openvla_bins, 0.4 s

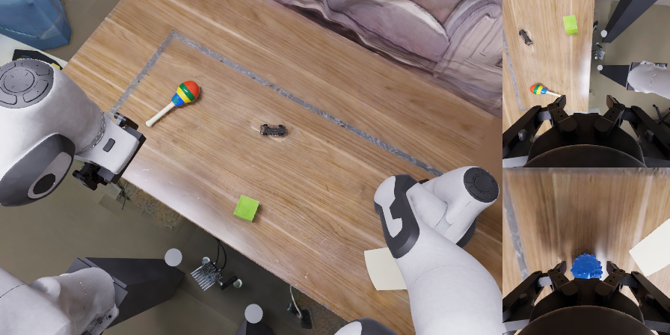R 415 115 970, -2 26 97, -50 83 -23, 85. L -267 -14 724, -2 25 97, -49 84 -23, 85. Camera 992, 0 -25 -97

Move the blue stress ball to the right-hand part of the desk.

124 123 93 128 128 128 254 128 128 128 128 128 128 255
